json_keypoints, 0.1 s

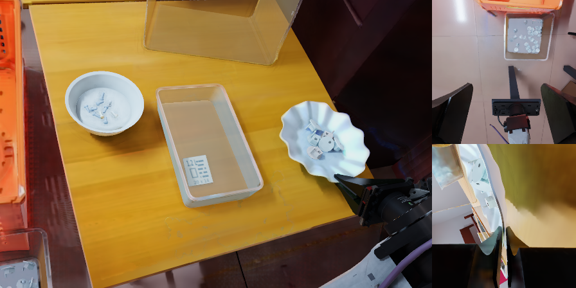R 228 -537 56, 86 0 -51, -51 4 -86, 5. L 270 274 310, 47 -1 -88, -1 -100 0, 87. Camera -6 7 704, 43 -40 -81, -30 -91 29
{"right": {"points": [124.1, -536.8, 116.9, 233.9, -537.6, 66.7, 221.2, -536.7, 45.2]}, "left": {"points": [213.5, 275.0, 415.6, 269.2, 220.7, 309.8, 270.0, 327.7, 309.3]}}

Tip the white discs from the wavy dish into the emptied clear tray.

{"right": {"points": [123.8, -537.7, 139.0, 233.7, -538.5, 89.8, 224.0, -538.3, 72.3]}, "left": {"points": [213.4, 275.0, 415.7, 269.1, 220.6, 309.9, 269.9, 327.6, 309.4]}}
